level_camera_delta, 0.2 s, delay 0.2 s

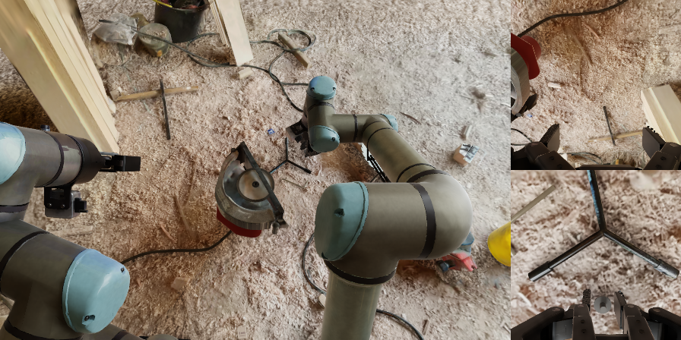R 181 958 585, 0 100 0, -45 0 89, 27. L -281 557 313, 2 88 47, -100 -1 7, 88. Camera 976, 0 88 47, 100 0 0

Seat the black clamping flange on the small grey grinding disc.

R511457500498500505521
